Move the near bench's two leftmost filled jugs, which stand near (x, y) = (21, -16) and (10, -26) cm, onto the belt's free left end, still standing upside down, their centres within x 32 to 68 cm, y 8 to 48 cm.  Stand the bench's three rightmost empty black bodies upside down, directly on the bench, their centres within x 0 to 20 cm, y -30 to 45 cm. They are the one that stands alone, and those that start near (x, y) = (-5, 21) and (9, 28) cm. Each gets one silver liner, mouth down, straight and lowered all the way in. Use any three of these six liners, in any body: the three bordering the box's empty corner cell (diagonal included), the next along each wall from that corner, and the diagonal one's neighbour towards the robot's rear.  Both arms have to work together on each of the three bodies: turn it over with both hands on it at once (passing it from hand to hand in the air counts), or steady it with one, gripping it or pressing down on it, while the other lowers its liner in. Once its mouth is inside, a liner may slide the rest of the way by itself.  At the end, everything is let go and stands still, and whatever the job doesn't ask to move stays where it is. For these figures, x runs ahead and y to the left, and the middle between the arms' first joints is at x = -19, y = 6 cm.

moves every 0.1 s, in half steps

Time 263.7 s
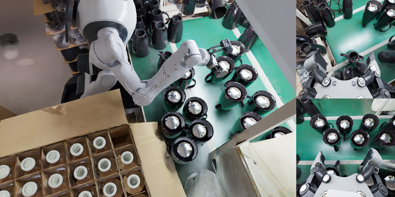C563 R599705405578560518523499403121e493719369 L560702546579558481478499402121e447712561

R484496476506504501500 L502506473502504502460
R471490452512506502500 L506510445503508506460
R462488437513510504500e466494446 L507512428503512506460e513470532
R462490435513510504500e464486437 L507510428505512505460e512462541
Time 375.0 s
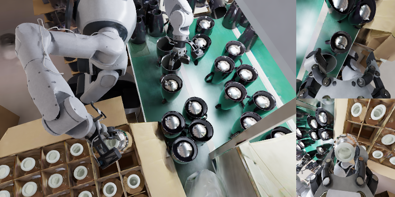C563 R470681296541591496419534451061e402624365 L541712402499582442434456439119e518664515

R559496546527480476490 L505482507480492513500
R559498546525480476490e508510474 L505484507480492513500
R558498548525480476490e511506476 L505482507482494513500
R552502547525482480490 L507482507482494515500
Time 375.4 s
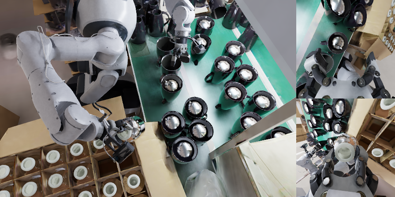C563 R482681306554582519434555449061e403628359 L542709403495573432441443443119e517670521

R553502547525484480490 L507482507480492513500e490540526
R556502548523484478490 L507484509480490513500e488544526
R556502550523484478490 L505484507480492515500
R557502554523482480490e514512472 L507482507480492515500
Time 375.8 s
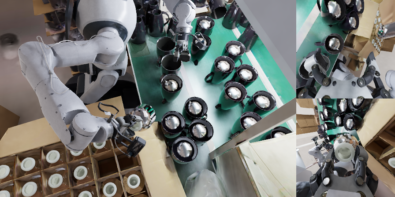C563 R493681316562569538449572453060e404633353 L544705405493562422451430448119e515677526

R557502554523482480490e518510473 L509482507480492513500
R554506553522486485490 L507482507480492513500
R554504553522486483490 L507482509480492513500
R555502555520486483490 L507482509480492513500
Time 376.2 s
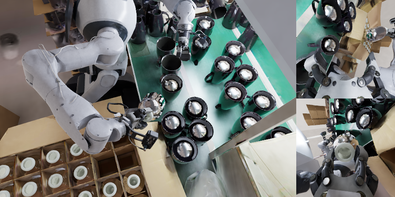C563 R503682326564555554462584460060e407637348 L545701406493550414460419456119e512683530

R555502555520488483490 L507484509482492513500
R553502557520488483490 L507482507482492513500
R553502557520488485490 L507482507480492513500
R553502559520490485490 L509482509480492513500
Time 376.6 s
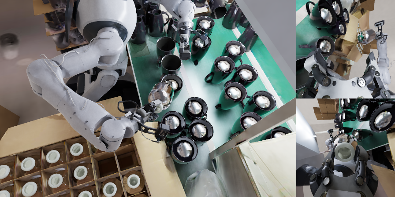C563 R512682335565542564473591468060e410642343 L546698407493540408469412464119e509688532

R553502559518490485490 L509484509480492513500
R551504559518490485490 L509480507480492513500
R551502557518490487490 L507482507480492515500
R551502559518492487490e532518471 L507482507480492513500
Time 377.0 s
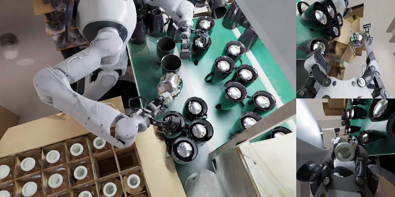C563 R524683348564525572485597479060e415648337 L548694409496524403481405477119e505694534

R551502559516492487490 L507482507482492513500
R549506559517492489490 L507480505482492513500
R549504557517492489490 L509480503482492513500e476536491
R530500538511494494490 L504490501487494508500e483528492
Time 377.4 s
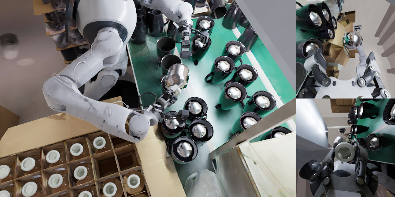C563 R533684358562514577492599489060e422651332 L550691410499513401490401488119e501699534

R525500533509496495490 L502490498489496508500
R529500530509498493490 L502486498489496508500
R528500536509496493490 L504486497489496508500
R520498527507496495490 L502490498491496505500
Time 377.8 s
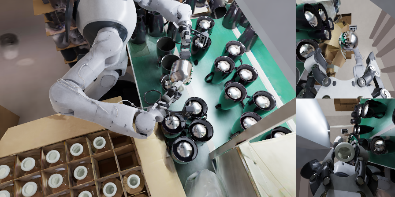C563 R538685363561507579496600494060e426654329 L550689410502506400495400494119e499702533

R517498522506496497490 L501490492493496505500
R517498518506498497490 L498490488492498503500
R514496514505500495490 L498492488494500503500
R512496510 L500494490494498503500
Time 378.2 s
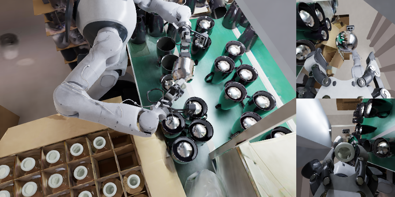C563 R541685366561504580498600497060e429655327 L550687408503502400497400498119e499704531

R510496511504498497490 L503496491496498503500
R510496511 L499496492496498503500
R509496509504498497490 L499494494
R509496507 L499494494496500503500
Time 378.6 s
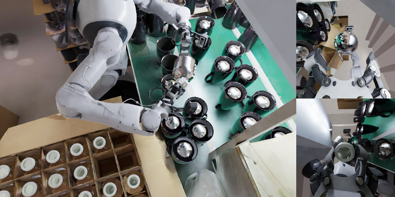C563 R542685369559502581499600499060e431656327 L550687406504500400499400500119e498705530

R509498505 L499494494
R505496503 L501498496
R502496502
R502496500
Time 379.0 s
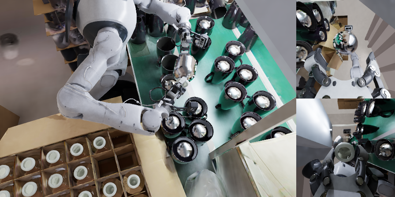C563 R543685369559501580499600499060e432656326 L550686406504500400499400500119e498705529

R502496500
R502496500
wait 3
L494500477
L491500451
L485500438
L487500437
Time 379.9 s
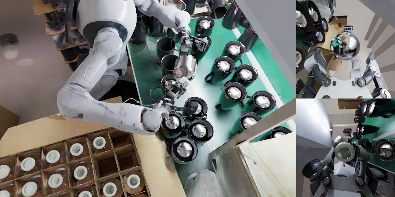C563 R543685369559501580499600499060e432656326 L549686397504499400500400501119e500705523

L488500449
L490500461
L493500469
L494502471e496506472
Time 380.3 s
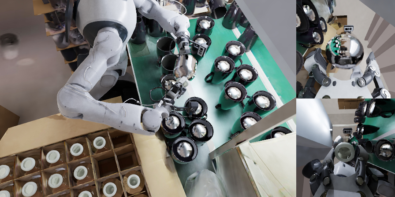C563 R543685369559501580499600499060e432656326 L547686389504499400499400501119e500705517

L495500482500500500460e495506481
L499500494498500502460
L500500500498500500460
R498504502 L498496498498500500460
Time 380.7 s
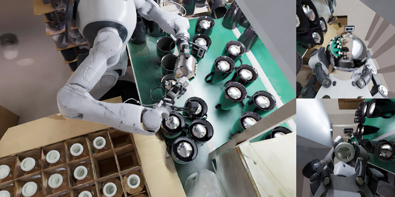C563 R543685369560501580500600499060e432656326 L547687388504499400500400501104e500705515

L498496498500500500460
L498496498500500500460
R498502502500500500514 L498496498
R498502502500500500508 L498496498
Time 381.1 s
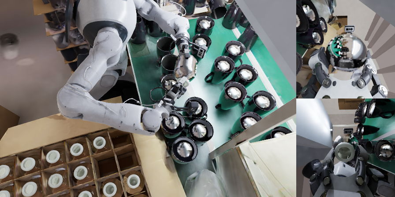C563 R543685369560501580500600499065e432656326 L547687388504499400500400501104e500706515

R498502500500500500506 L498496498
hold
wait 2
R493500469 L504500528503500495490
R487500441 L508502555507502493490
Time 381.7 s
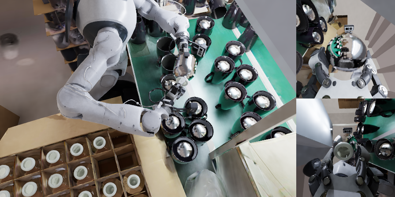C563 R542685366559501581500600499068e431656327 L546686390504501400498400499104e500705518

R475506429495506505500 L505508560518508487490
R462510435489508510500 L497508547528510482490
R448514449484512515500 L491506538531512477490
R441516458480514517500 L491506536529514477490
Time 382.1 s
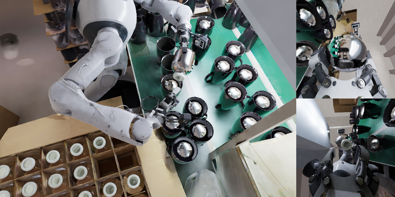C563 R534688355563512577491599492068e424652331 L546688400497519402485403482104e505698526

R434516467479514519500 L493508535531512479490
R434516467477514522500 L493510533531512479490
R434516467477516522500 L491508532531512477490
R434516467477516522500 L493510533531512477490
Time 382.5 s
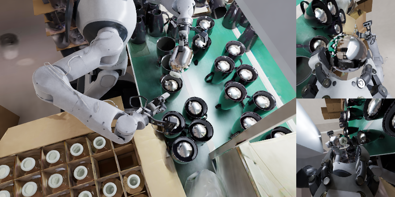C563 R521692348567533567475594478068e412644340 L543690407493540409469412464104e510687531

R434516467475516522500 L493506533529514477490
R434516467475516524500 L495508533531512479490
R432516468475516524500 L495508533531510479490
R432516468475516524500 L495508533531512477490e512452502
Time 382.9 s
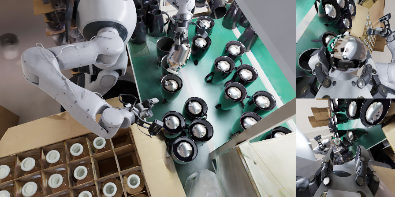C563 R507696342566554552457584466068e405634352 L542692413493560420452428450104e513675533

R434516467475516524500 L495508533531512477490e510454500
R434516467473516524500 L495506531529512479490
R434516467473516524500 L493506531529512479490
R433516470475516524500 L495508533531512479490
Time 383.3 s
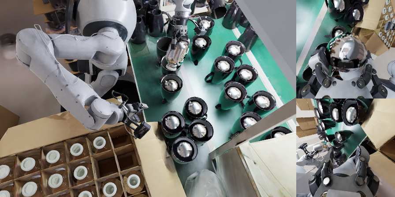C563 R494700335560573534440569458068e402626364 L540694420496576435438448442104e515665533

R433516470475516524500 L495510535531512479490
R433516470475516524500e490476558 L495510533531512477490
R433516470475516524500e492480554 L493514533531512477490
R435516469475516524500 L493516533531512479490
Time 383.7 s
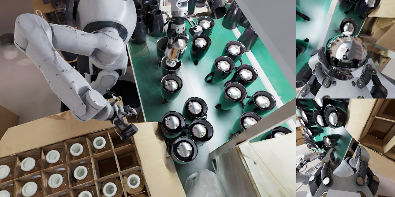C563 R481703328549586513425549456068e400621375 L539697427504588453426471439104e516655531

R435516469475516524500 L493524537531512479490
R433516472477514524500 L493530537531512479490e495438495
R433516472477514524500 L493546533528512482490e495450495
R433516472477514524500 L499558531524510482490
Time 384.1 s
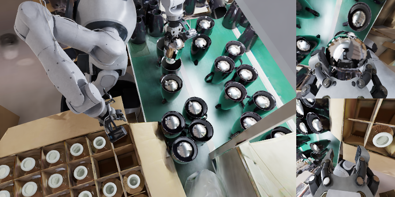C563 R467707321534594493414528457068e401617384 L537704434514595471419494442104e515646530

R433516472479514521500 L499570520515506490490
R433518472479514521500e500496528 L499572508507502495490
R435522473481514521500e497500521 L499574504
R442524474482512517500 L498572502
